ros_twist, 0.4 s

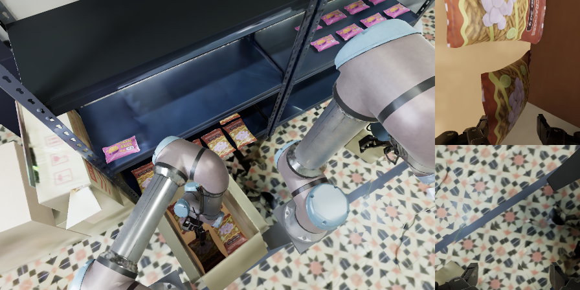R 76 -660 595, 1 -1 -100, 55 83 0, 87. L 177 82 90, -69 27 -67, -70 -7 71, 62. Camera 9 74 1481, 39 -22 -89, -49 -87 0

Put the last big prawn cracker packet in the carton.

right_twist: {linear: {x: 0.000, y: 0.000, z: 0.000}, angular: {x: 0.00, y: 0.00, z: 0.00}}
right_gripper: {position: 0.087}
left_twist: {linear: {x: 0.001, y: 0.000, z: 0.000}, angular: {x: 0.01, y: 0.00, z: 0.00}}
left_gripper: {position: 0.065}
